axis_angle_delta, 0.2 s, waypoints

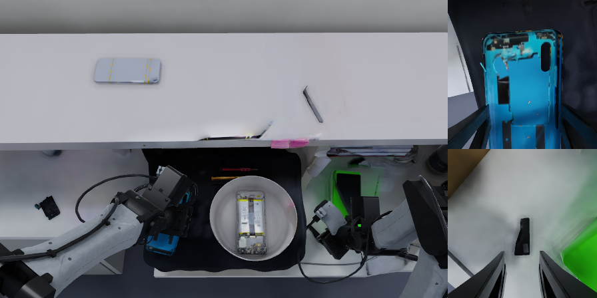R 269 -263 -108, 31 28 -91, 66 -76 -1, 36. L 272 149 46, 32 -6 -95, -22 -98 -1, 70. Camera 5 42 856, 49 -3 -87, -1 -100 3

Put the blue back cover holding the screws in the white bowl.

right position: 0.0 0.0 0.0; rotation: 0.12 -0.97 -0.19 0.1; gripper: 3.7
left position: 0.1 0.0 0.1; rotation: -0.46 -0.89 0.02 0.2; gripper: 2.9
